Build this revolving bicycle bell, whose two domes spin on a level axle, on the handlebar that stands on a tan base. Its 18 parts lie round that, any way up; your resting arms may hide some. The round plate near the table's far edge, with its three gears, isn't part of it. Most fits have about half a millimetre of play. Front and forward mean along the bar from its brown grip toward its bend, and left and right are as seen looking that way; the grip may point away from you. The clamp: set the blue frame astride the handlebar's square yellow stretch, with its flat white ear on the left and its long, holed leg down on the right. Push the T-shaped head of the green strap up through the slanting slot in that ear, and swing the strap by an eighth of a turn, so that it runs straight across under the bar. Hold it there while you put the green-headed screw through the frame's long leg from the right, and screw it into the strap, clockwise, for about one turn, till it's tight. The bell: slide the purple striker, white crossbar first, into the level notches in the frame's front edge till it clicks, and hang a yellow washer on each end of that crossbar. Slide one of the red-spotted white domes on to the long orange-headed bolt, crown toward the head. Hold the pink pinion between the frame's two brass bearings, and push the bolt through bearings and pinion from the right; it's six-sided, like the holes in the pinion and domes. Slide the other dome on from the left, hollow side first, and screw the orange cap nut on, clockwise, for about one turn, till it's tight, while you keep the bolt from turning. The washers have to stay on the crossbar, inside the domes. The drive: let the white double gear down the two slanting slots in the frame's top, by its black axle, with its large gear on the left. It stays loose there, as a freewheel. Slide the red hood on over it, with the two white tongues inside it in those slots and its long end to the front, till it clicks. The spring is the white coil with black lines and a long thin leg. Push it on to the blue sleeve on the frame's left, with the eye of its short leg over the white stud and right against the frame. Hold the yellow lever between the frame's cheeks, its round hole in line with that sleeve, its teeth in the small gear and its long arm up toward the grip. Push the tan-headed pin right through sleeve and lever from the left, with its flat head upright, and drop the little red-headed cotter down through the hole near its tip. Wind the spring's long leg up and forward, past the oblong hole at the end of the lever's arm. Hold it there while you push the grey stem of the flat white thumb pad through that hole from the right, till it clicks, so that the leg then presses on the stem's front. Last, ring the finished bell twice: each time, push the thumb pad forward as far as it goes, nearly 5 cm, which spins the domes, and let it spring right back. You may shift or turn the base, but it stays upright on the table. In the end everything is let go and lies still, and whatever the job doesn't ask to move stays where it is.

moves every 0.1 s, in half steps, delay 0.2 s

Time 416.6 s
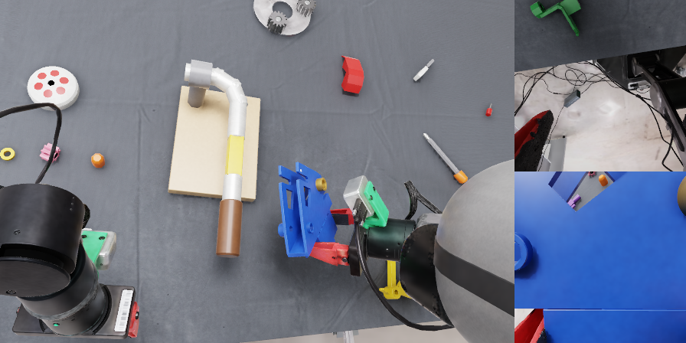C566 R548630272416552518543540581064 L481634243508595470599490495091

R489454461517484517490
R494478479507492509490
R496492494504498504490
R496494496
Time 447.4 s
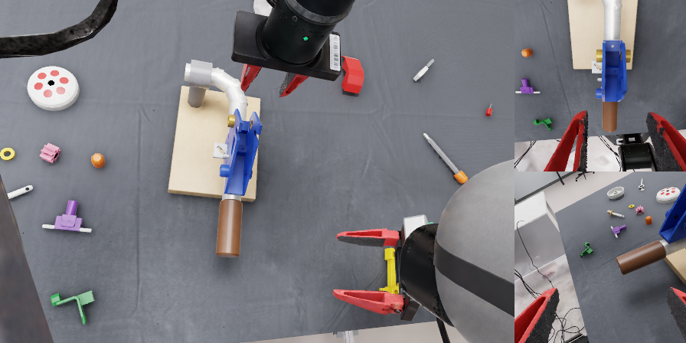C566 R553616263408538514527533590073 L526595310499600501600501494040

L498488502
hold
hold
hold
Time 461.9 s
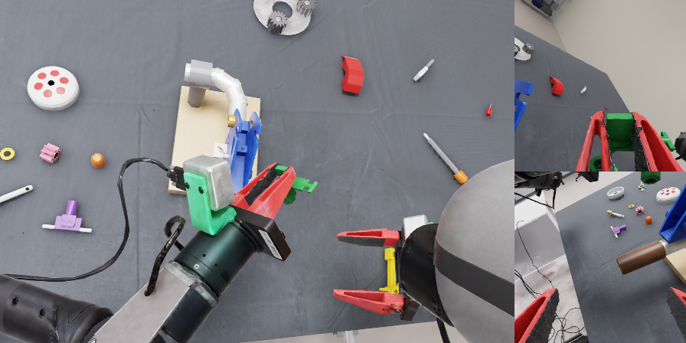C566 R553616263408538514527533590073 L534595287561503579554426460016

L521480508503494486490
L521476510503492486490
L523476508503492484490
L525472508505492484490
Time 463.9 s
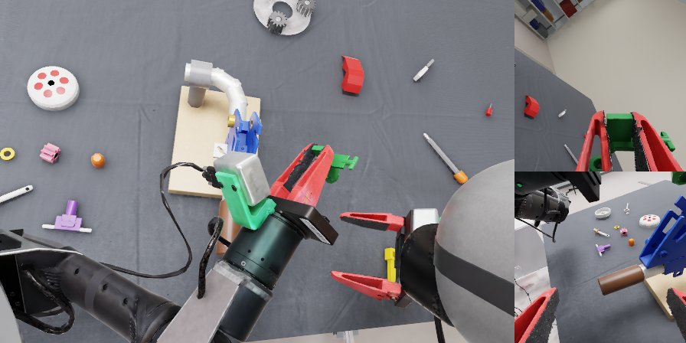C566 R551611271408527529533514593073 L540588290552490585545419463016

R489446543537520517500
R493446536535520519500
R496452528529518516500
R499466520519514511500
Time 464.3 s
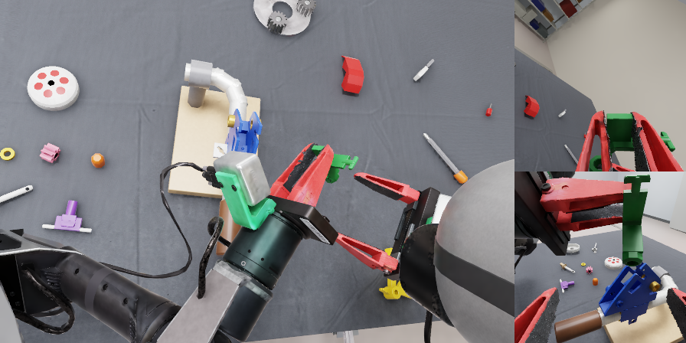C566 R550599281412504547547492588073 L540588290552490585545419463016

R497478510511508509500
R498492504506504504500
hold
hold
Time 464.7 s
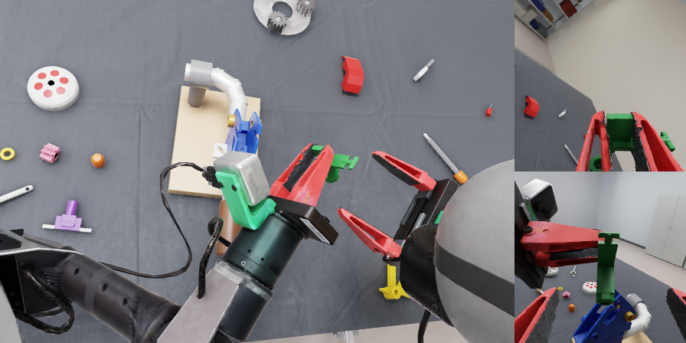C566 R550594284415494553553487584073 L540588290552490585545419463016

hold
hold
hold
hold
hold
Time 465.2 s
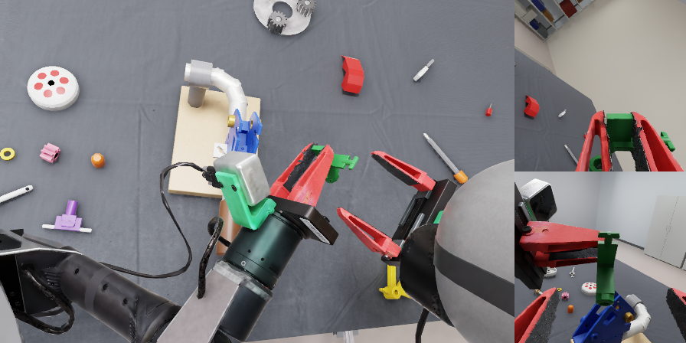C566 R550594284416494553554487583073 L540588290552490585545419463016

hold
R494498504498500500461
R489498507498498500461
R485496507500498500475
R487496507500498500493
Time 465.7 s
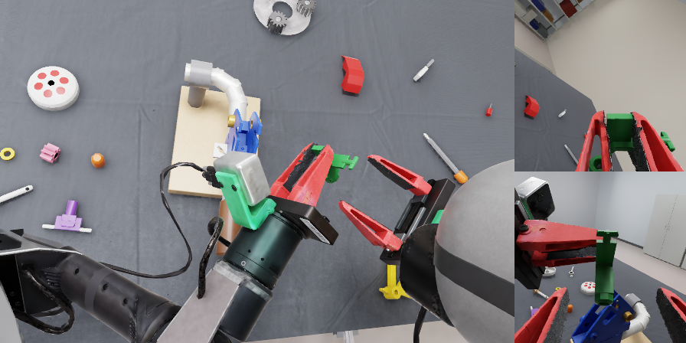C566 R549594284416495554554487583040 L540588290552490585545419463016

R488496503
R490496505
R490498505
R490498505
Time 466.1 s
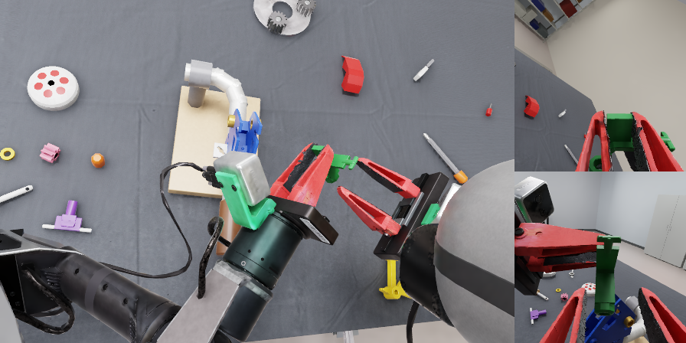C566 R547594286415495553553487584034 L540588290552490585545419463016

R492498503
R492498501
R494500502
R494500502
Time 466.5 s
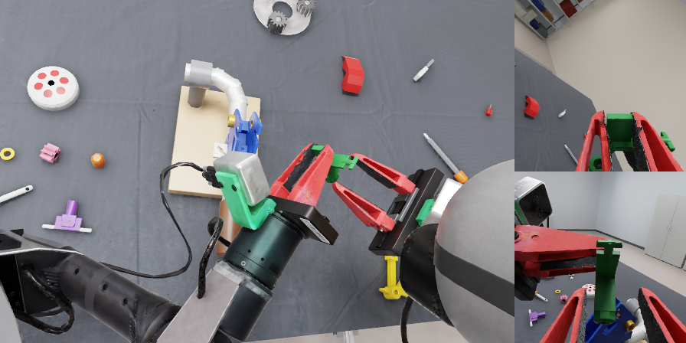C566 R546593287415494553553486584034 L540588290552490585545419463016

R496500504
R494498504
R494498502
R494498502
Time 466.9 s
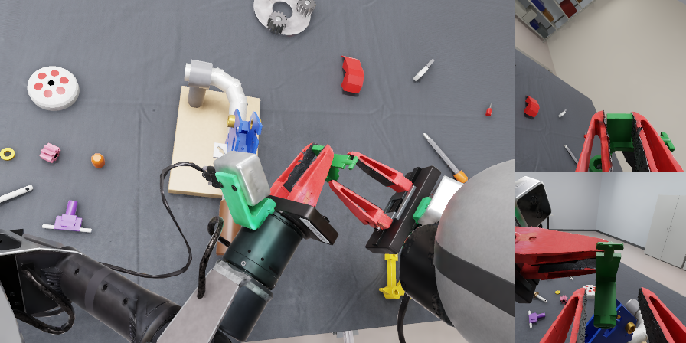C566 R545594287415494553553486584034 L540588290552490585545419463016

R494500502
R494500504
R494500502
R494498502
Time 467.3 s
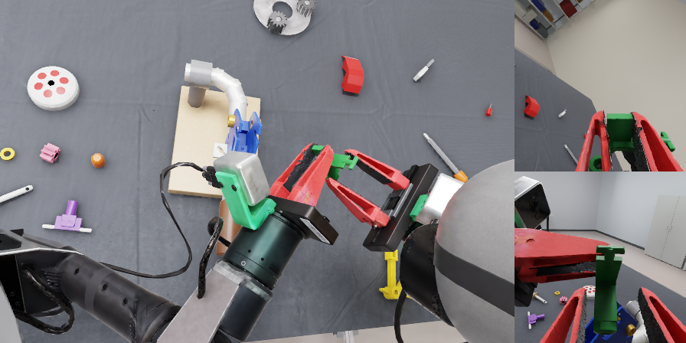C566 R544593288415494553553486584034 L540588290552490585545419463016

R494500502
R496500502
hold
hold
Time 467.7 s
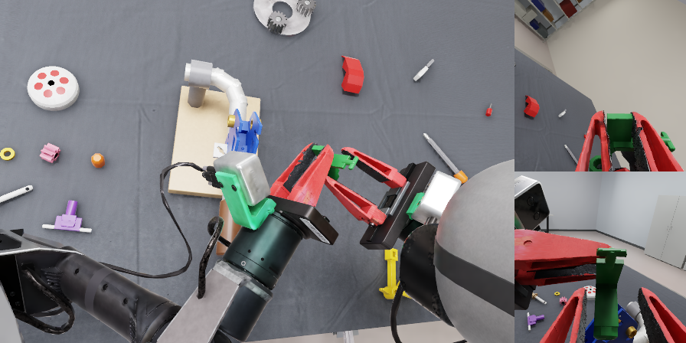C566 R543593288415494553553486584034 L540588290552490585545419463016

hold
hold
hold
hold
R500500500500500500466
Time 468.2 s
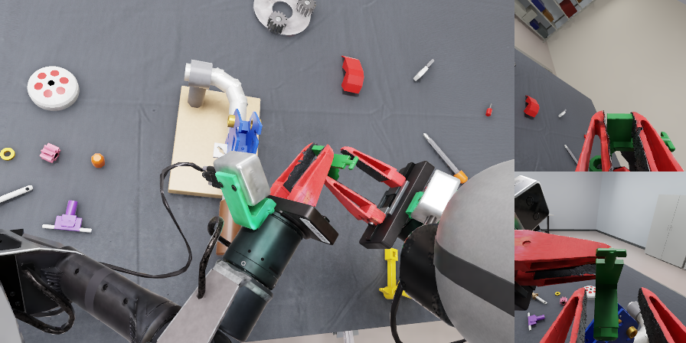C566 R543593288415495553553487584034 L540588290552490585545419463016

R500500500500500500466
R502500502500502500480
R504498504502502500486
R504500504502502500486
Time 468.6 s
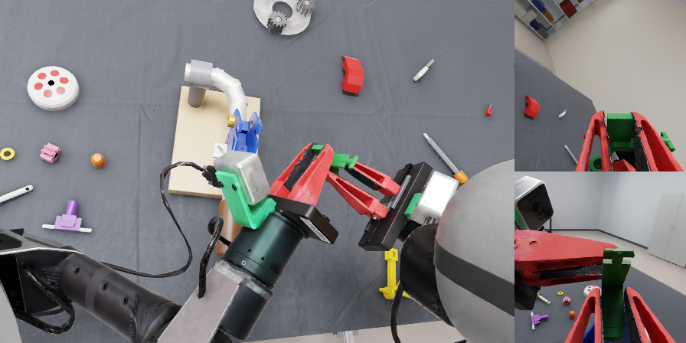C566 R543593287415495552552487584015 L540588290552490585545419463016

R502498504502502500486
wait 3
R498504496
R498504496
R498502496
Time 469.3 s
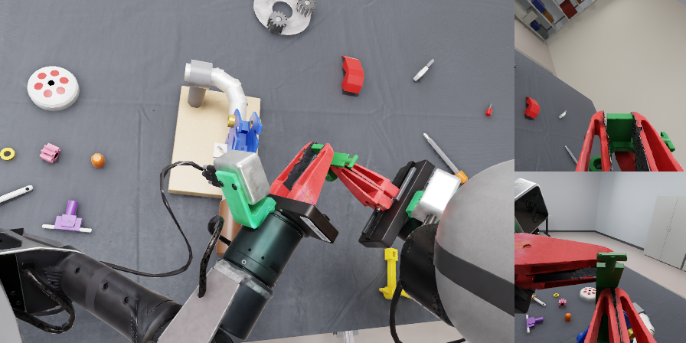C566 R543593288416494553554487583000 L540588291552490585545419463016

R500500500
hold
hold
hold
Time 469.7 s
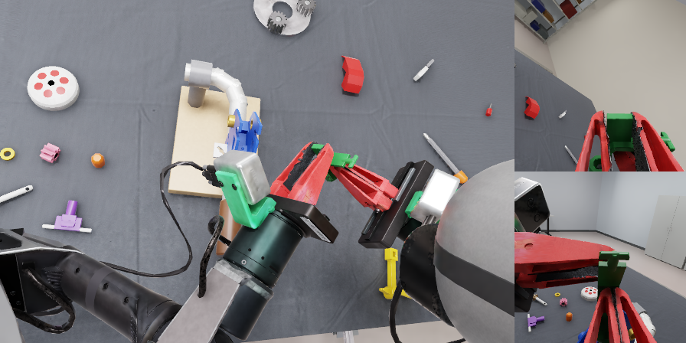C566 R543593288415494553553487584000 L540588290552490585545419463016

hold
R500500498500500500534
R500500500500500500534
R500500498500500500524
R500500498500500500506
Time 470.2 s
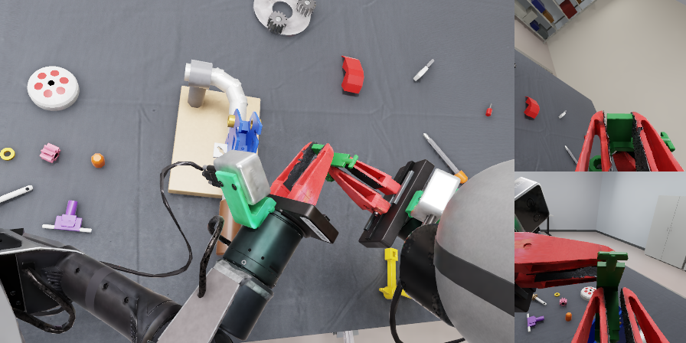C566 R543593288415494553553486584028 L540588291552490585545419463016

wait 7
R504500496
R509500493
R513500491
R515500493
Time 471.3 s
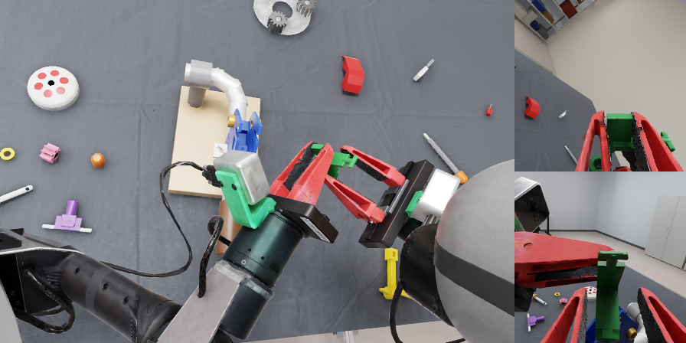C566 R543593288415494553553487584033 L540588290552490585545419463016

R513500493
R511500493
R511500493
R508500497
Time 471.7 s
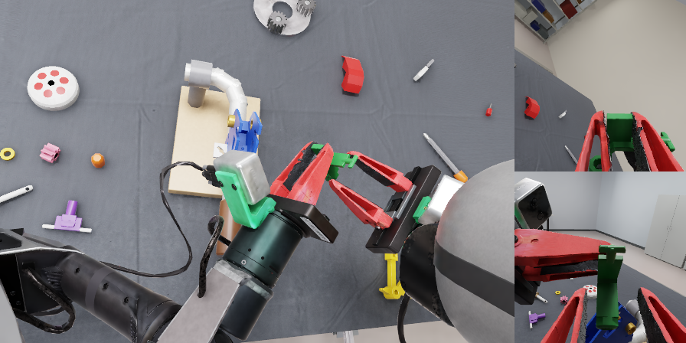C566 R545593287415495553553487584033 L540588291552490585545419463016

R508500497
R506500496
R506500494
R506500494
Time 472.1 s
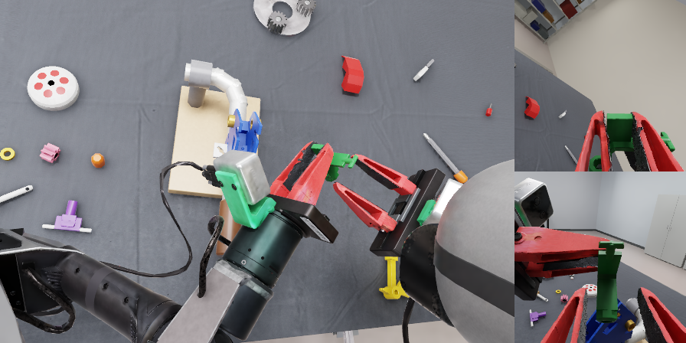C566 R546593286415495553553487584033 L540588291552490585545419463016

R508498495
R508498497
R506498496
R506500496
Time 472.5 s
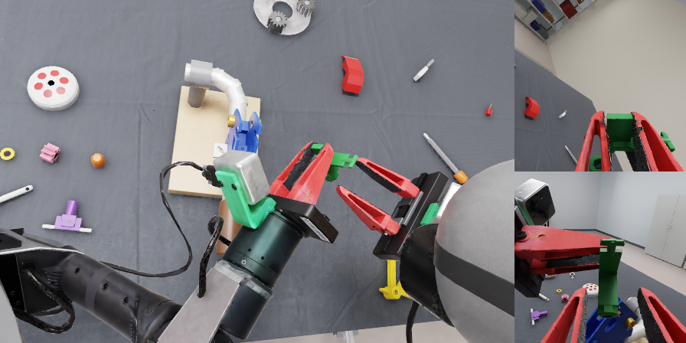C566 R547593285415495553553487584033 L540588291552490585545419463016

R506500496
R506500496
R506498496
R506498494
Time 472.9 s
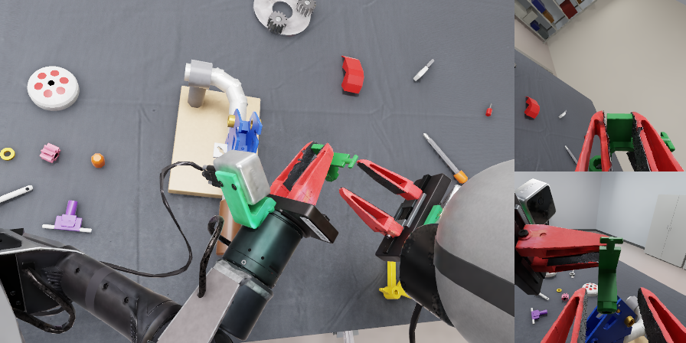C566 R548594285415495553553487584033 L540588290552490585545419463016

R506498496
R506500496
R504500496
R504500498
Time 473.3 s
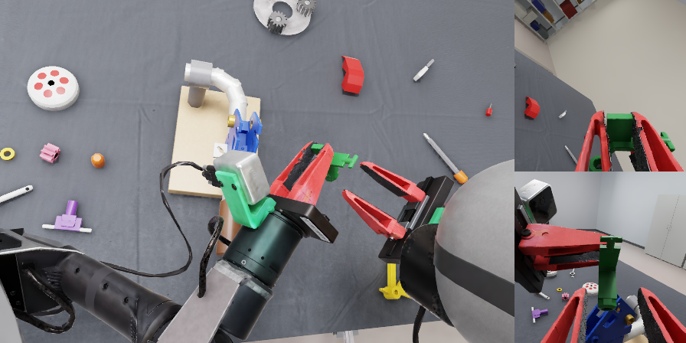C566 R549593284415495553553487584033 L540588290552490585545419463016

hold
hold
hold
hold
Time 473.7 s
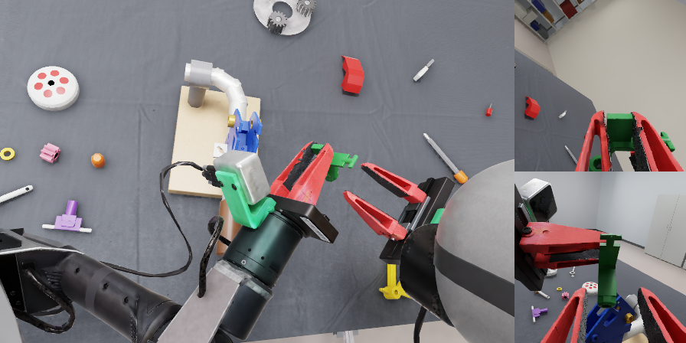C566 R549594284415495553553487584033 L540588290552490585545419463016

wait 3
R508498503502500502500
R527496512502502504500
R557500522500506504500
R580504528502508502500
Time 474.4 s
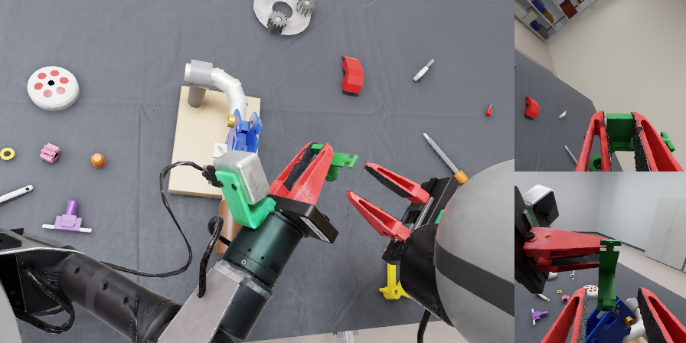C566 R551592284415491552553488584033 L540588290552490585545419463016

R594508525502506498500
R597516517501504492500
R593522513501506486500
R578522508501504484500
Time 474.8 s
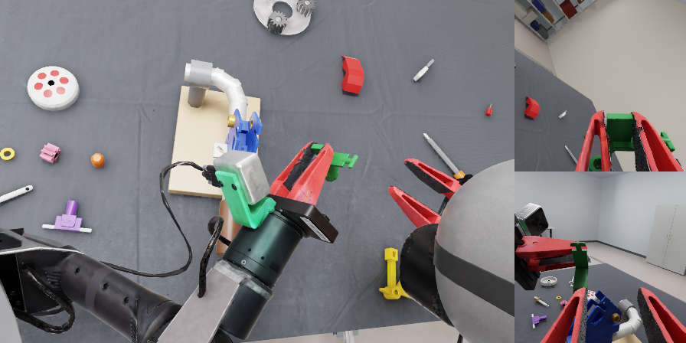C566 R565591285415488551552490585033 L540588290552490585545419463016

R552518506499504486500
R527512508501506490500
R512506507
R504504504
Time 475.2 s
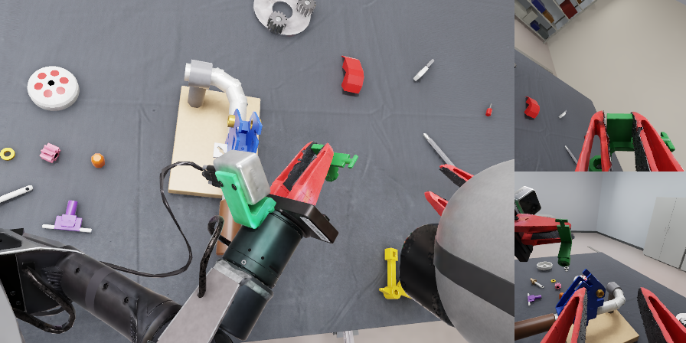C566 R576593286415494553553486584033 L540588290552490585545419463016

R502502502
hold
L500500500500500498490
L500500500495500490490
L496504502488498477490
L494502504484498469490
L496504502483498463490
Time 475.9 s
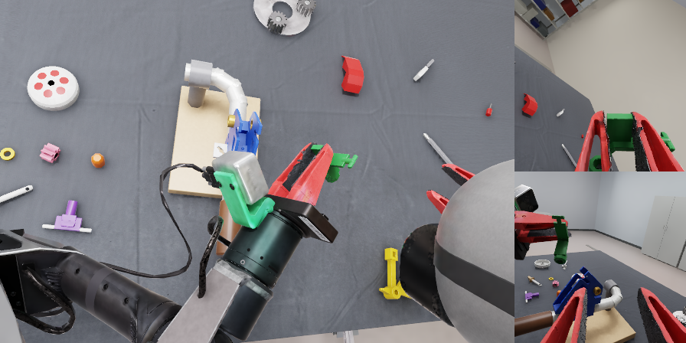C566 R576593286415494553553486583033 L540588290551489585538414467016

L494504504481496458490
L496508502479498456490
L496504502483498457490
L494506502485498461490
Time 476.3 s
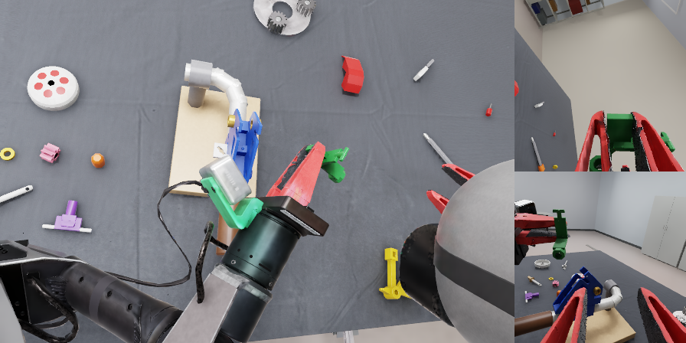C566 R576593286415494553553486583033 L538589291546488588510402481016

L496504500486500467490
L498502500490500475490
L498502502495498484490
L500500502498498494490
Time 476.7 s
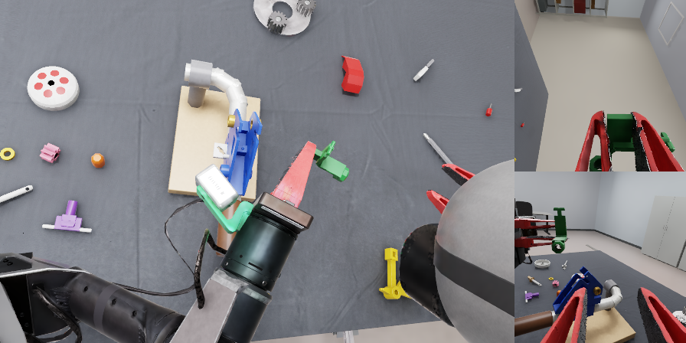C566 R576593286415494553553486583033 L537589291543486589486401491016

hold
hold
hold
hold
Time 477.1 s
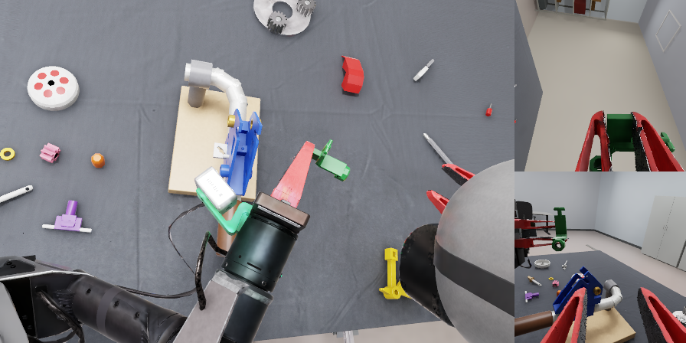C566 R576593286415494553553486583033 L537590291542486590483402492016

R498500502496498502500
R492500503485496507500
R483500507471494514500
R473498508458492521500
R463494509448488524500
R455490507440486528500
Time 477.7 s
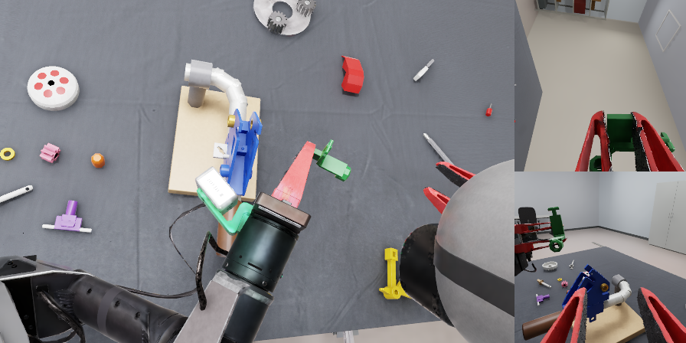C566 R574595287415498552552508585033 L538590291542486590483402492016

R452484504436486527500
R448482500432484527500
R446478496430484525500
R447478490430484521500
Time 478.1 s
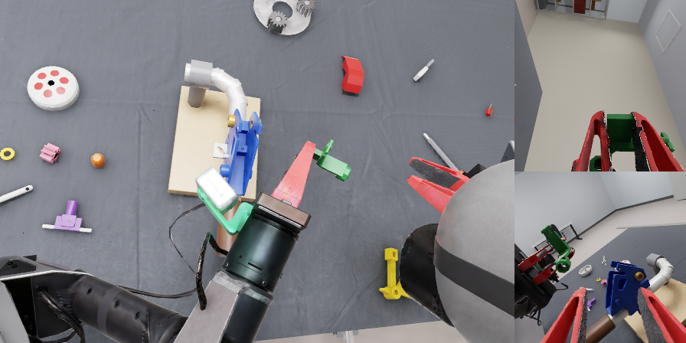C566 R566595288411506544539558571033 L538590291542486590483402492016

R449476486432484519500
R453476484439486516500
R459476483447488510500
R465478481455490507500
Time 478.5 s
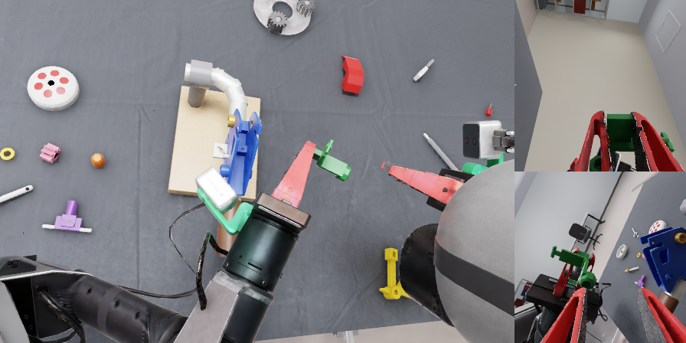C566 R558593287406514532525591534033 L538590291542486590483402492016

R473482484468492504500
R483488491482494503500
R490492495492496501500
R494496498
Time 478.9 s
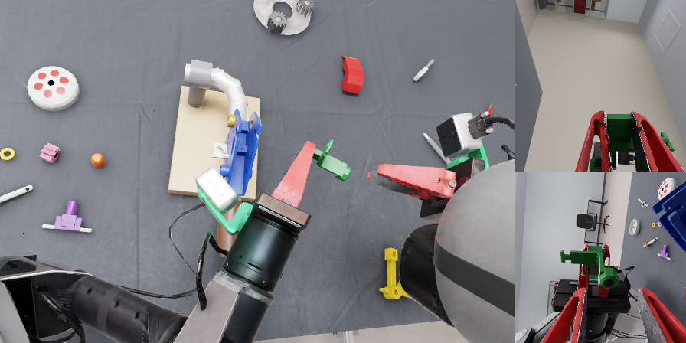C566 R554591284405519524522597511033 L538590291542486590483402492016

R494496496
R496496496
R496496496
R496496496
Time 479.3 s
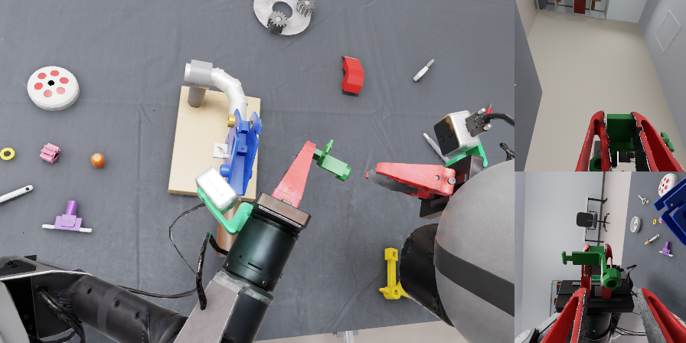C566 R553590284405519523522597510033 L538590291542486590483402492016

R496498496
R498498498
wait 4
R492504501
R486508501498498502500
R484510503
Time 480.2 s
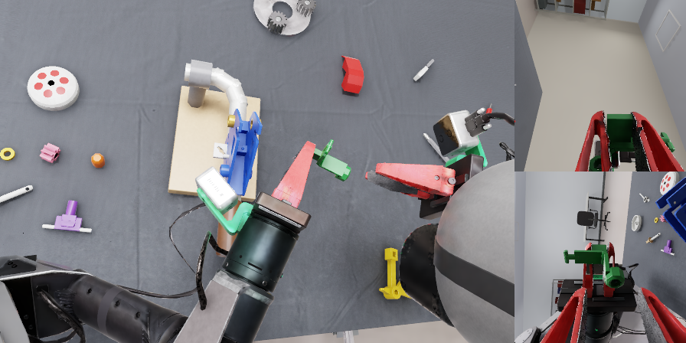C566 R553590284404519522521597510033 L538590291542486590483402492016

R486510503498498504500
R486508503
R486508503500498504500
R488506503
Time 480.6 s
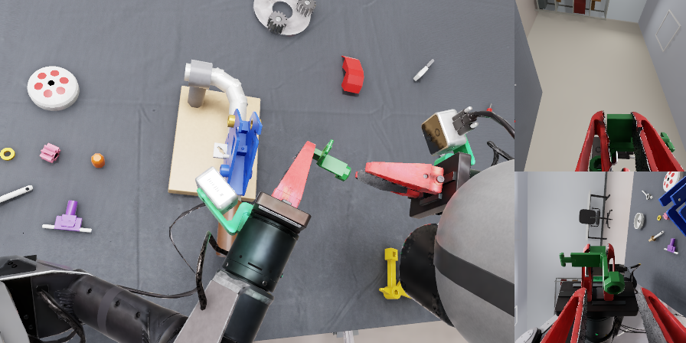C566 R550592284404517521519598509033 L538590291542486590483402492016

R488506503
R490504503
R490504503
R492504503498500500500
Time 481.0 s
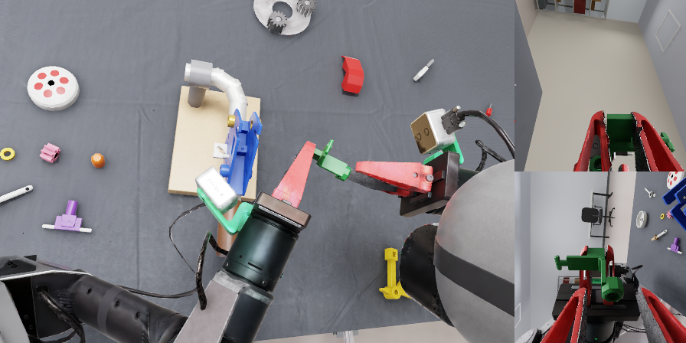C566 R548592285403516519518598509033 L538590291542486590483402492016

R492504503
R494504506
R494504504
R494504504
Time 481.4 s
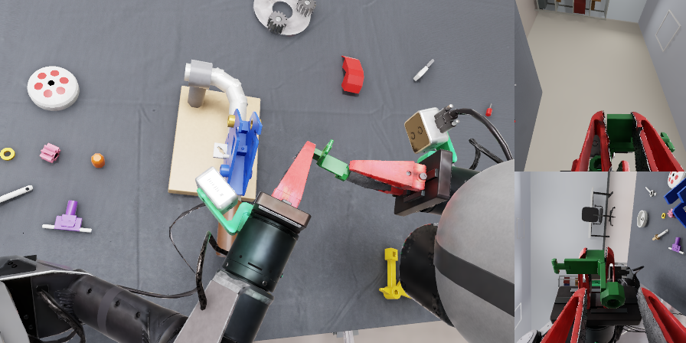C566 R546593285403516519518598508033 L538590291542486590483402492016

R494504504
R496504504
R496504504
R496504504
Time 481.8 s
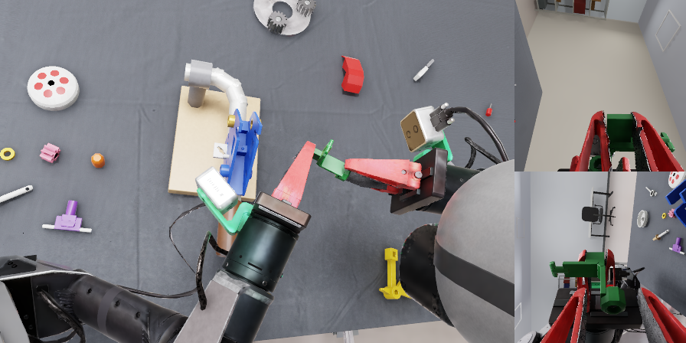C566 R545593285403516519518598508033 L538590291542486590483402492016

R494504504
R494502504
R494502502
R496502504
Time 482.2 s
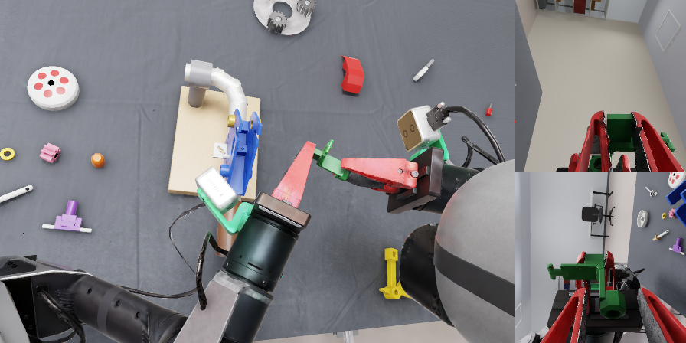C566 R544593286403516519518598508033 L538590291542486590483402492016

R496502504
R496502504
R498502502
R500502504
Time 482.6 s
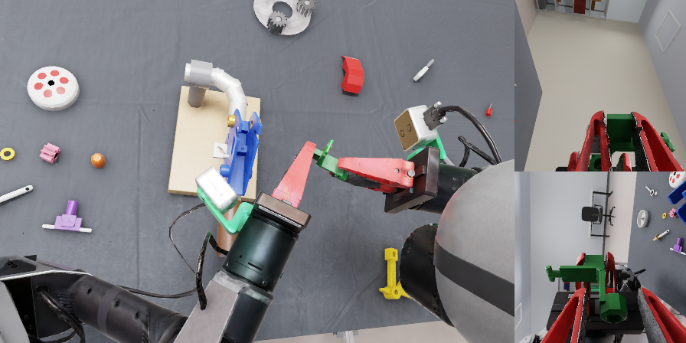C566 R543593286403516519518598508033 L538590291542486590483402492016

R500502504
R500502504
hold
hold
hold
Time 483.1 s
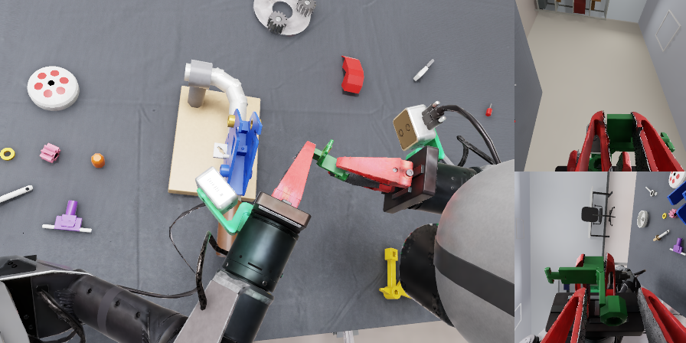C566 R543593286403516519518598508033 L538590291542486590483402492016

hold
R500500500500500500466
R500500500500500500466
R500500500500500500481
R500502500500500500484
R500502500500500500484
